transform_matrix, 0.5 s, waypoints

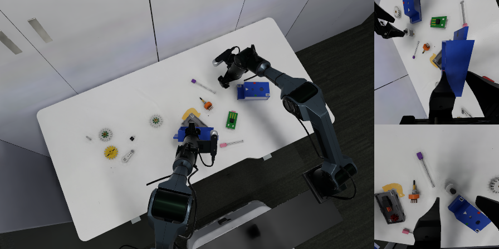R 507 -215 101, 12 3 -99, 27 -96 0, 82. L 334 39 145, 36 -32 -87, -80 37 -47, 46. Camera 132 192 1229, 23 -13 -96, -43 -90 2
right matrix: 0.955 0.273 0.119 0.507 0.271 -0.962 0.030 -0.215 0.123 0.004 -0.992 0.101; gripper: 0.082
left matrix: -0.478 -0.800 0.363 0.334 -0.870 0.372 -0.325 0.039 0.125 -0.470 -0.874 0.145; gripper: 0.046

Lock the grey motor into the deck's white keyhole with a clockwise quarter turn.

right matrix: 0.953 0.272 0.131 0.510 0.270 -0.962 0.030 -0.215 0.135 0.007 -0.991 0.104; gripper: 0.083
left matrix: -0.753 -0.482 0.448 0.337 -0.657 0.591 -0.469 0.030 -0.039 -0.647 -0.761 0.151; gripper: 0.030
